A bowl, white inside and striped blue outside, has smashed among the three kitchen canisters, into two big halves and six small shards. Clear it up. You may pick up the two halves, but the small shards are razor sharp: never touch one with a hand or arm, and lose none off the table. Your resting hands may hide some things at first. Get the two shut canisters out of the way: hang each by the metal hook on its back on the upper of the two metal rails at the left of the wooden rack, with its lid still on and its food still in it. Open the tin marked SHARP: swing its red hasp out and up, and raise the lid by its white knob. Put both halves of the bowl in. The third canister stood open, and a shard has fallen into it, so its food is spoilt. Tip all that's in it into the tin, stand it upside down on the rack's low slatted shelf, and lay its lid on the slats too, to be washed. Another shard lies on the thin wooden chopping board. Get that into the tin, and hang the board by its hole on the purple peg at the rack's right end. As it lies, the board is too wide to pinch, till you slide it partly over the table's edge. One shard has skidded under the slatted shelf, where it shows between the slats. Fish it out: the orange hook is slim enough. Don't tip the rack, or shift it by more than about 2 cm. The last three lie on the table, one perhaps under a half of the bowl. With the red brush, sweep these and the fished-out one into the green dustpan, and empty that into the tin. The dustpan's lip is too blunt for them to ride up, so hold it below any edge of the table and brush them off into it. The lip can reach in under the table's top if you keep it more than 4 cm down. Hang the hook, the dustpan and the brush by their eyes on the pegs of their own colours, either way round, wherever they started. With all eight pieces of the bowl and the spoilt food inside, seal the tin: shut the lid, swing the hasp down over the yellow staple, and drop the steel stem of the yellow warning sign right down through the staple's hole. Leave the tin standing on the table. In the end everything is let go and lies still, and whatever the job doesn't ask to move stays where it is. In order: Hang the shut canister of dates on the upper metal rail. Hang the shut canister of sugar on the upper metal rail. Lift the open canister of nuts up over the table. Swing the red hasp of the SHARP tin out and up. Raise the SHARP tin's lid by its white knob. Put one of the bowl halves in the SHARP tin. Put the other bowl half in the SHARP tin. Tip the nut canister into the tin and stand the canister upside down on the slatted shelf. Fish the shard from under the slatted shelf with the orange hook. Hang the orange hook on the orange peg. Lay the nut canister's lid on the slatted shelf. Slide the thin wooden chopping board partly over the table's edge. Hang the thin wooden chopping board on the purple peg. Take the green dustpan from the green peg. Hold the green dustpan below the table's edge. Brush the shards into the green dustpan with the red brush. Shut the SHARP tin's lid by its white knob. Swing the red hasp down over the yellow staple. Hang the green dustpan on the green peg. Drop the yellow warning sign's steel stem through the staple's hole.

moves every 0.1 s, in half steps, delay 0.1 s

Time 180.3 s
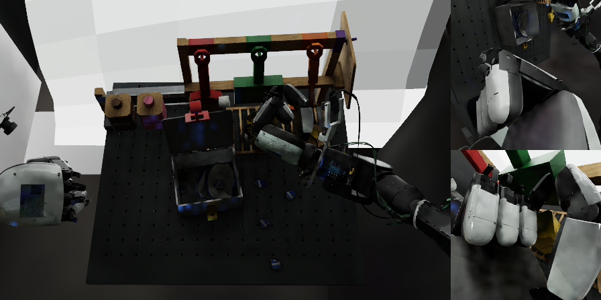C565 R522680366500546589600499500002 L425675313497600497600503502067

L500490506504500496500
L500490506
L501490507506500497500
L501488507506500495500
